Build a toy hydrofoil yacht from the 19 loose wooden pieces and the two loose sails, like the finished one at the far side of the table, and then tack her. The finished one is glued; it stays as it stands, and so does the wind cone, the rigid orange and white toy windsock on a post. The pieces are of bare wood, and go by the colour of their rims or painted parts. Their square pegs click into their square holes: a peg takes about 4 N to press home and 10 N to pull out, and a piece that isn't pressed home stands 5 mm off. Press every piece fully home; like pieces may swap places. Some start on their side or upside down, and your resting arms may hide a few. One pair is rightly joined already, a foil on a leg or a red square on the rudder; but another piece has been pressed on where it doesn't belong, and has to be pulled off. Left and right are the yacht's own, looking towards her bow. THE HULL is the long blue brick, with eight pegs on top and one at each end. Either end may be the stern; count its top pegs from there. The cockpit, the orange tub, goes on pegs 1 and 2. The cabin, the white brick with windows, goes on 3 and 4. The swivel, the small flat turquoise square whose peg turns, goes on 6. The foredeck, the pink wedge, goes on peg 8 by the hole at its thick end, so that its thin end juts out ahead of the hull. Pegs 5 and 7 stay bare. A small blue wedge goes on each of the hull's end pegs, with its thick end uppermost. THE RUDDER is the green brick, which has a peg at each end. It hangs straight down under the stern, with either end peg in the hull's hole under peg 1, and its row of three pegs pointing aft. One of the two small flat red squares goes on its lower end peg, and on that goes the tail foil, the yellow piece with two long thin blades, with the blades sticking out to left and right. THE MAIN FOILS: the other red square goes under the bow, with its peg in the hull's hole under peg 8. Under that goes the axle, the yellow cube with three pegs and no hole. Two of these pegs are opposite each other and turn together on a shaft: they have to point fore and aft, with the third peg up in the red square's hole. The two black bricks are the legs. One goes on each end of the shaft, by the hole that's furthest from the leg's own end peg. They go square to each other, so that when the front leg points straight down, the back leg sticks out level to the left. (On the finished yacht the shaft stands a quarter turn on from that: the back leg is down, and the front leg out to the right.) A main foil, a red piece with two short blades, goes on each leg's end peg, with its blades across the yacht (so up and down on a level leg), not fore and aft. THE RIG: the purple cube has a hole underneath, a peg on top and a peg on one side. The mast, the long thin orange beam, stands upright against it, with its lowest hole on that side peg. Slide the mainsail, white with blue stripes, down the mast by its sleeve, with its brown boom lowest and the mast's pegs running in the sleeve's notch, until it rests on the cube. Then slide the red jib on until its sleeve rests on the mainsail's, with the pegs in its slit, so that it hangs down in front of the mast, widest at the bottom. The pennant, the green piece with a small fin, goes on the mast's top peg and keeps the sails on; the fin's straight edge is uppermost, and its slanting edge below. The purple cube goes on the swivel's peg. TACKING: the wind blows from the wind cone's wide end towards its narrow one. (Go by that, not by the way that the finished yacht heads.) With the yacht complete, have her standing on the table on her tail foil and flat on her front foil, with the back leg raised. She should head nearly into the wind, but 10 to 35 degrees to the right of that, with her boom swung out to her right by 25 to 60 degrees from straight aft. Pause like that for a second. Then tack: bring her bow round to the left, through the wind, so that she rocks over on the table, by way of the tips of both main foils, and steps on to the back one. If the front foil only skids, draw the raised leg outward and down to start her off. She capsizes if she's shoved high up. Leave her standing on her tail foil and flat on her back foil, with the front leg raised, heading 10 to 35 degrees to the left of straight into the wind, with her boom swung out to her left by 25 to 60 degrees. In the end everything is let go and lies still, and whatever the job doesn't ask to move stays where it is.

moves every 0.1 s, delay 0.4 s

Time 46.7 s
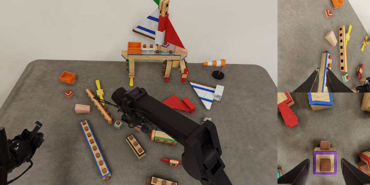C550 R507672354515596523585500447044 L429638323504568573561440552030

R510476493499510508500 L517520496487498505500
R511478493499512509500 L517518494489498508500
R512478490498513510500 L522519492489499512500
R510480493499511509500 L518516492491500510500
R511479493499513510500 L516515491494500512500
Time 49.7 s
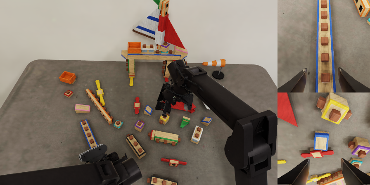C550 R524658370458589519467505406044 L469667314465572560587501549045

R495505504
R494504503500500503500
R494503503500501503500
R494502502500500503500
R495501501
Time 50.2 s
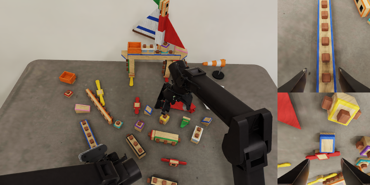C550 R524661373456588519464502407044 L469667314465572560587502549045

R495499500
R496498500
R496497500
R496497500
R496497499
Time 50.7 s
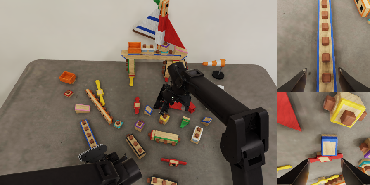C550 R524663374456587520463502407044 L469667314465572560587502549045

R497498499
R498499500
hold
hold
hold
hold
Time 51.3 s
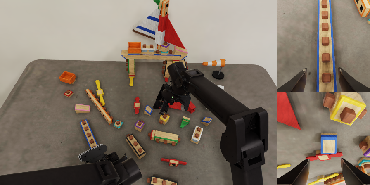C550 R523662374454587520463502407044 L469667314465572560587502549045

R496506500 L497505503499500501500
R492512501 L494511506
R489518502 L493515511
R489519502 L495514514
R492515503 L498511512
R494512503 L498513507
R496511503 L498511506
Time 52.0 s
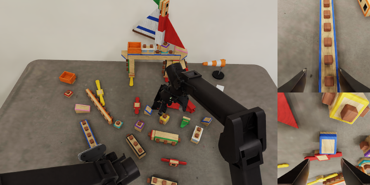C550 R520665374453586519464502407044 L467670316463572559587504549045

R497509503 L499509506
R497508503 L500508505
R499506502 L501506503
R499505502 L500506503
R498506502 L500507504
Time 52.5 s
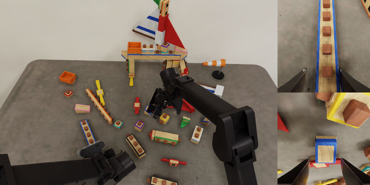C550 R516671375453586519465501407044 L465674320463571560587504549045

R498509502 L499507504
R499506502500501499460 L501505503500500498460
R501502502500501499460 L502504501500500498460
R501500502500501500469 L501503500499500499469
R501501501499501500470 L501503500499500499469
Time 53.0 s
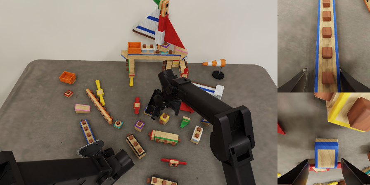C550 R515674375453586519465501406044 L464676322463571560587504549045

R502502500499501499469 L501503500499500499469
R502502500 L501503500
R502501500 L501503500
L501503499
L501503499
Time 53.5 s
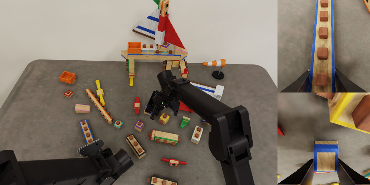C550 R514674376453586519464501407031 L464676322464571560587503549032

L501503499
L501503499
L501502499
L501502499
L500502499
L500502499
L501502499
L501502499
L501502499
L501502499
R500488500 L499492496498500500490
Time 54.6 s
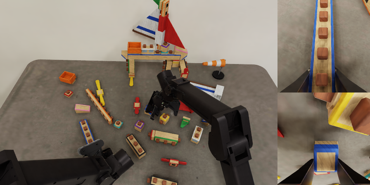C550 R515674376454587519464501407031 L464676322464571560587502549032

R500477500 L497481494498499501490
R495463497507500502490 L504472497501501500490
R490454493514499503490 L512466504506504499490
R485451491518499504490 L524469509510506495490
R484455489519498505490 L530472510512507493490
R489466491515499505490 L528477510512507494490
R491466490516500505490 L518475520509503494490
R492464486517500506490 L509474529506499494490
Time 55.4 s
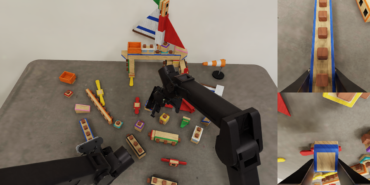C550 R512658373451582531464513408031 L470668321472573562589496545032

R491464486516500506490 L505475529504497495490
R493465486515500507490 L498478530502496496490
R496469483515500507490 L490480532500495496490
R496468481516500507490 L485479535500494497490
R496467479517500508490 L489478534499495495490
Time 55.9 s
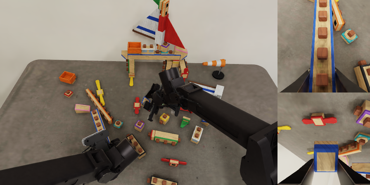C550 R509645366447571546463530412031 L477661329481572567589484543032

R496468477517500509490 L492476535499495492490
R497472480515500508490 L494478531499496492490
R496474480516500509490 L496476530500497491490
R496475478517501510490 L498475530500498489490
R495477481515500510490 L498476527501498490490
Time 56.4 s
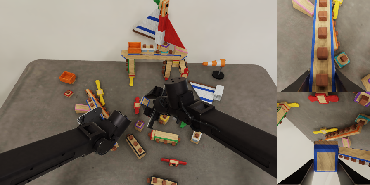C550 R508635356441555560459544420031 L473655344484577561582476552032

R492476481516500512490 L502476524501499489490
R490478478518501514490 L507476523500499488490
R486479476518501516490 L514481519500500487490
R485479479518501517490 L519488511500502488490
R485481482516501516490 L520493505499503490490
